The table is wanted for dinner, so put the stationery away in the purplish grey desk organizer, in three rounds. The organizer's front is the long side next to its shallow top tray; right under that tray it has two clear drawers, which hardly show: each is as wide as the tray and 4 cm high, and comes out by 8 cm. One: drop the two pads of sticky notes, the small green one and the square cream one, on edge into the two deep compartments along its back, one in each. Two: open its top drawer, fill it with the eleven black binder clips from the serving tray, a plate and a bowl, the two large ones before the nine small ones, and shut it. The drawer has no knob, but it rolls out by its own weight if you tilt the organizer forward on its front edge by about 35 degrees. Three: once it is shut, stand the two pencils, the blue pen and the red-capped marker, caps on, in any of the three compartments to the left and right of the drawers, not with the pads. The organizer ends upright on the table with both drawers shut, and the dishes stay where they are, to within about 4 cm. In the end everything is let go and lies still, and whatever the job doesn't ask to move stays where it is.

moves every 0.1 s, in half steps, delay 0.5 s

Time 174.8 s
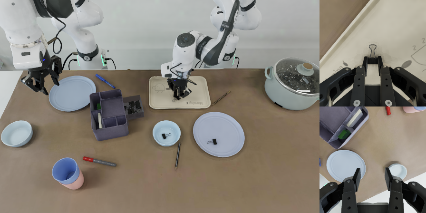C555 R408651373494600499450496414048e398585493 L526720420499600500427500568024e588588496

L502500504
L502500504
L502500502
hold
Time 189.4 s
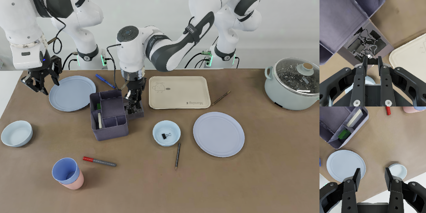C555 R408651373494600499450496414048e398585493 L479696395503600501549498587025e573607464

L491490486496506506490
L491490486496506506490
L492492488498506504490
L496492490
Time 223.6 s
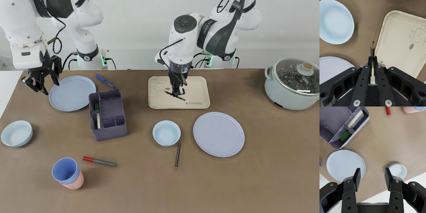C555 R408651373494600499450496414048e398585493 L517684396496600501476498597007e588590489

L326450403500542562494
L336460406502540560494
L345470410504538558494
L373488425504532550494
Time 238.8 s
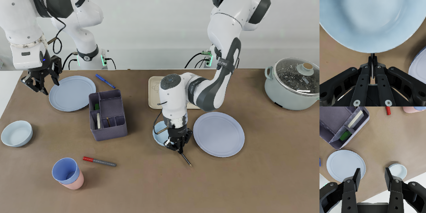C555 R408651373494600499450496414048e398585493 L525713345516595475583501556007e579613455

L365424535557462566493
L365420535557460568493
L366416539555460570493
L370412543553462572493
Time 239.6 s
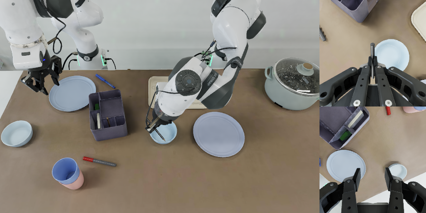C555 R408651373494600499450496414048e398585493 L495686359470593521560502580007e579623447

L424482553526476549493
L444496548520482541493
L473504537513488527493
L489506526507494516493
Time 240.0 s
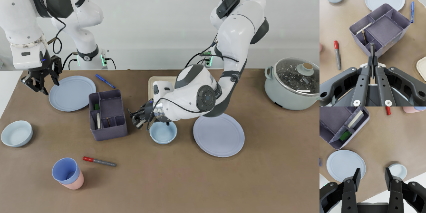C555 R408651373494600499450496414048e398585493 L475675363434569530544503590007e583625445

L499496516504498510493
L500484510504498508493
L498476508504498508493
L498474510504500508493
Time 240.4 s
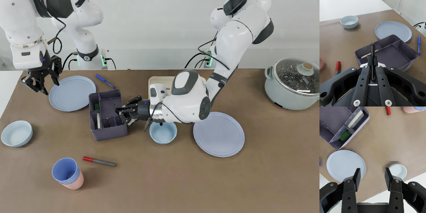C555 R408651373494600499450496414048e398585493 L462675368416546527531500595007e588623445

L498488510504500508493
L498502510504500508493
L500528508502500508493
L498548506502500506493
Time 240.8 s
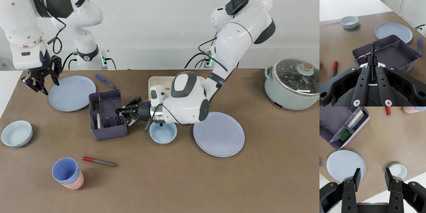C555 R408651373494600499450496414048e398585493 L462678370414544526529500596007e590623444

L496558504502500506493
L496562502502500506493
L496550500502500506493
L496536500502500506493
L494516498502498506493
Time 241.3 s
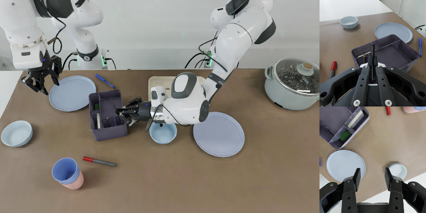C555 R408651373494600499450496414048e398585493 L462681371414543526529500596007e590623444

L494502498
L494492500
L494488502
L494488502
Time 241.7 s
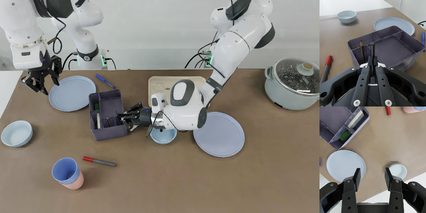C555 R408651373494600499450496414048e398585493 L462691371414543527530500596007e590627442

L496490502
L498494502
L498496502
hold
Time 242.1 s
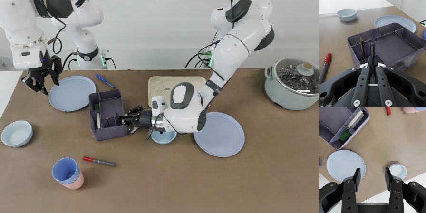C555 R408651373494600499450496414048e398585493 L462693371413542527529499596007e590628441

hold
hold
hold
L502500500500502498515
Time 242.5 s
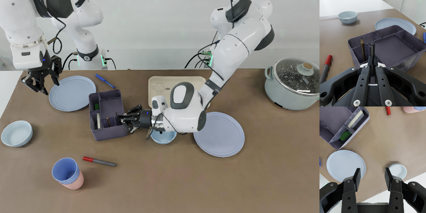C555 R408651373494600499450496414048e398585493 L461692371412541526529500596007e590628441

L504500502500502498515
L504500500500502498515
hold
L512484498
L520470497
R512508494502498502500 L542440492500500498500
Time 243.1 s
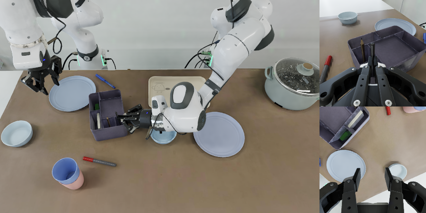C555 R408651373494600499450496414048e398585493 L461692371412540526529500596012e590628441

R526514489504494504500 L564414488500500496500
R565536474508484512500 L604416496499492484500
R598556458511476518500 L636430509497484472500
R629570437515470529495 L663450524498476460500
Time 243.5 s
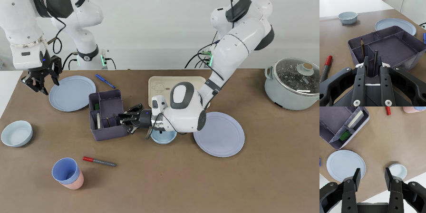C555 R408651373494600499450496414048e398585493 L461691371412540526529500596022e591628442

R641578421517466535495 L681464537498472454500
R646584412515466539500 L691470541498468450500
R644588407515466539500 L693474539498466448500
R638598409511468536500 L693474537498464448500
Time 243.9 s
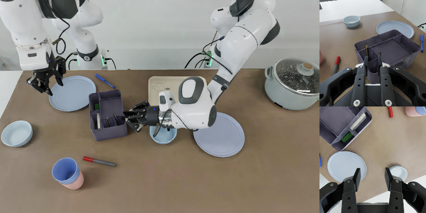C555 R413653373493600500453497412048e399585491 L470681367413542524527503596022e595621445

R631604413509470536500 L691470537500464448500
R619618419507472534500 L691468535502466448500
R611628422505474532500 L691466535502466448500
R597640430503478528500 L691466533504466448500
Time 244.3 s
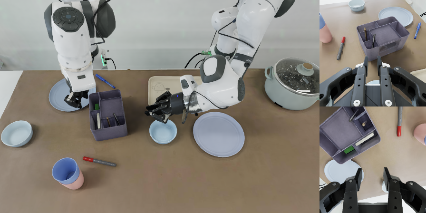C555 R435664367480598504471498404043e409590477 L494674368420559512516502599022e601603461

R583646435501482524500 L689466531506466448500
R562634446501486520500 L685466531508468450500
R546618454499490516500 L683464529510468450500
R529584463498494512500 L683462529510468452500
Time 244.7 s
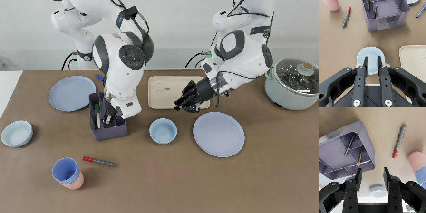C555 R456680358464593504488500401043e424603460 L522669371435576499501502600022e599591482

R519556469498496510500 L681462527512466452500
R509526476496498506500 L681460525512466452500
R503510482496498506500 L679456523514466454500
R499502486 L669452519514468456500
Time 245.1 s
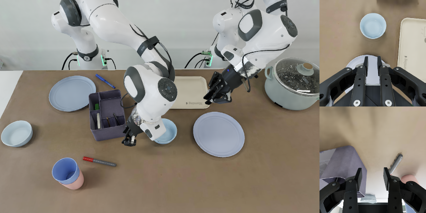C555 R469702352454589502498501400043e435620449 L550664374455589492486502599022e595587496

R498500488 L662452514516470461500
R498502490 L636456509513474466500
R496504492 L614460504513478470500
R498506494 L580470497509482478500
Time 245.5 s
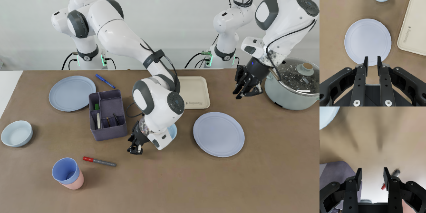C555 R473711349452588501501502400043e439629445 L578660377479597492471502596022e594586502

R500508494 L556478492507486484500
R500506496 L533488487504490490500
R500502498 L521492487504492494500
L515492487504494496500
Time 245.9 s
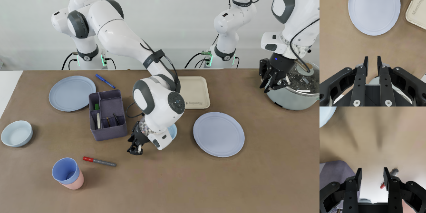C555 R472711348451587500501501400043e439629445 L601655381498600497460502592022e594586503

L513492486502494496500
L511490486502494496500
L511490486502494496500
L509492486
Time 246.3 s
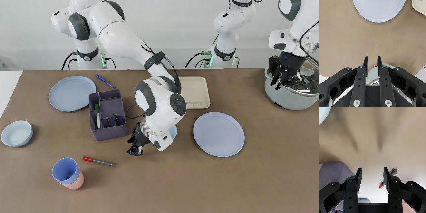C555 R472712347450586499502500400043e440631445 L609652382505600499456503590022e595586502

L502496488
L498500492
L494502496
L494500502
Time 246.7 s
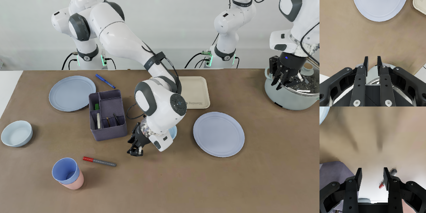C555 R472711347450586499501500400043e440631445 L610652382506600500455503589022e595586502

L496498504
L498498504
L500498504
L502498504
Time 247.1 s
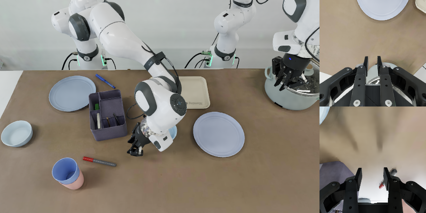C555 R472712347450586499501500400043e440631445 L611651380507600501453502588022e597586499

L502498504
L502498504
L502498504
L502498504
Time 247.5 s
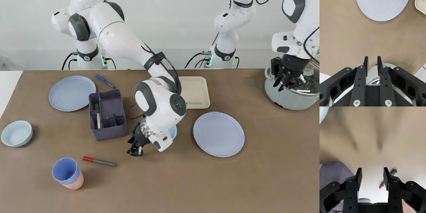C555 R472711347450586499501500400043e440631445 L610652380506600501453502589022e597586499

L502498504
L502498504
L502500504
L502500504
L502502504
L502502504
L502504504
L502504504
R490502488 L502504502
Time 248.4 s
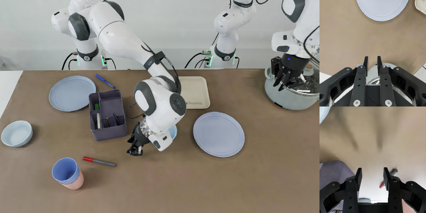C555 R472711347450586499501500400043e440631445 L610651380507600501454502589022e597586499

R479502479
R448504458
R422506437
R407512422
R401518416
R425536431
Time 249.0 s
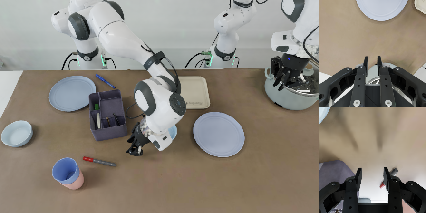C555 R472711347450586500501500400043e439630444 L610651380507600501453502588022e597586499

R450554446500494500500
R481556463500494502500
R497552474500492502500
R505536478500492502500
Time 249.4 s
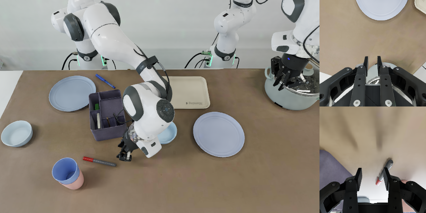C555 R461711341450587501498500400043e436631442 L610651381507600501453502588022e597586499

R505520478500492502500
R505508478498494502500
R505504478498494502500
R505504478498494502500
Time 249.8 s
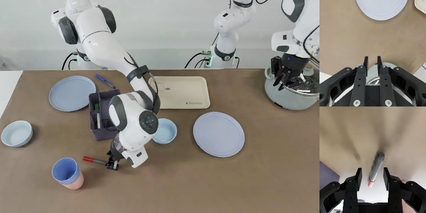C555 R452717335451587502497501400043e432633439 L610651381507600501453502588022e597586499

R505504478498494502500
R505504480498494502500
R503504482
R503502486498496502460
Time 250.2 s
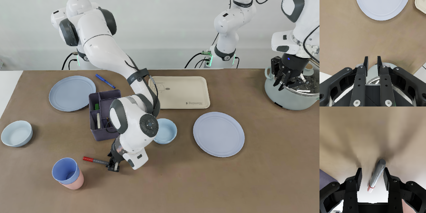C555 R452720335451587502498501400043e432634438 L611651381507600501453502588022e597586499

R502498492500498500460
R500496498500500500460
R500498502502500500474
R498500506502502500486
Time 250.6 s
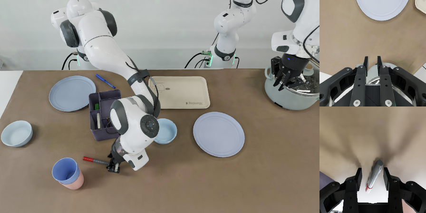C555 R452720334451587501500501400043e433636438 L611651380507600501453503588022e597586499

R498500506502502500486
R498498506502502500486
R498498506
R498498506
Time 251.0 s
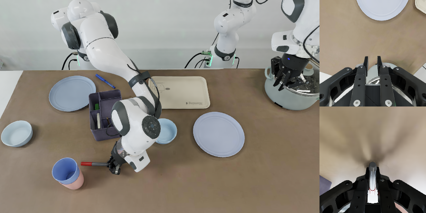C555 R453720332450587499501500400013e433638437 L611651380507600501453503588022e597586499

R500498504
hold
hold
hold
hold
